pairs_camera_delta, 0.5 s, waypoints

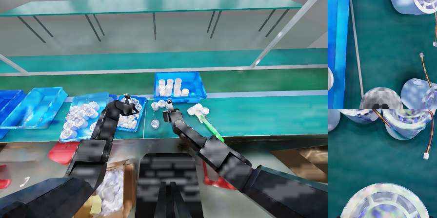R 40 35 656, -12 -6 99, 98 -19 10, 56. L -189 21 648, 49 21 85, 87 -19 -45, 2. Base. Camera 692, -1 -50 -87

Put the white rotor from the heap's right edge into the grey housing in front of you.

R: position x=+48 y=+41 z=-20 rotation rx=+0.3 ry=-2.6 rz=-4.9 grip=-6 | L: position x=+31 y=+5 z=-29 rotation rx=+0.4 ry=+17.3 rz=-10.5 grip=-2 | base forward=+0 left=+0 turn_left=+0.0
